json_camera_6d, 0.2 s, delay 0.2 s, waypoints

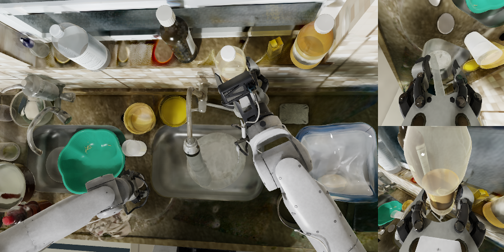R 98 -131 811, -38 -85 35, 88 -45 -13, 72. L -164 189 1183, 24 3 97, -37 -92 12, 49. Camera 1290, -16 -9 -98
{"right": {"position": [0.098, -0.131, 0.811], "rotation": [-0.273, -0.260, -0.926, 0.883, -0.449, -0.134], "gripper": 0.072}, "left": {"position": [-0.164, 0.189, 1.183], "rotation": [-0.897, 0.390, 0.207, -0.373, -0.921, 0.116], "gripper": 0.049}}

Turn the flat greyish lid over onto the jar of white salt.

{"right": {"position": [0.086, -0.177, 0.807], "rotation": [-0.271, -0.259, -0.927, 0.884, -0.448, -0.134], "gripper": 0.032}, "left": {"position": [-0.192, 0.193, 1.228], "rotation": [-0.888, 0.426, 0.172, -0.408, -0.904, 0.129], "gripper": 0.050}}
